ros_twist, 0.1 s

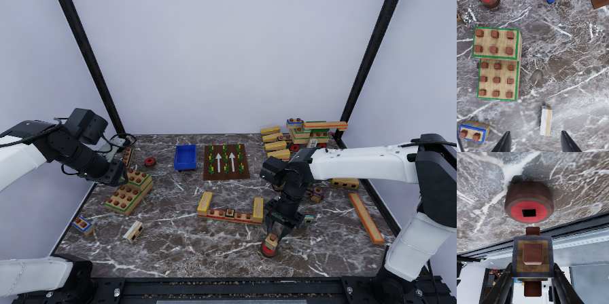R 123 -123 84, -38 29 -88, -60 -80 -1, 30. L 236 331 207, 39 -11 -91, -27 -96 0, 43. Camera -179 3 660, 76 1 -65, 0 -100 -1

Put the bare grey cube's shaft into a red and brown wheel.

right_twist: {linear: {x: 0.022, y: -0.007, z: -0.022}, angular: {x: 0.00, y: -0.04, z: 0.00}}
right_gripper: {position: 0.000}
left_twist: {linear: {x: 0.000, y: 0.000, z: 0.000}, angular: {x: 0.00, y: 0.00, z: 0.00}}
left_gripper: {position: 0.044}
